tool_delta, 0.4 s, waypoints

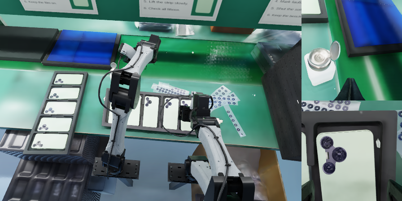R 201 746 382, 2 79 62, 100 4 -8, 79. L -124 678 641, -74 55 39, 28 -27 92, 0. Camera 832, 1 86 51, 100 -1 0

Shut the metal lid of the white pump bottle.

R500500499500501500499 L503503501500502499500
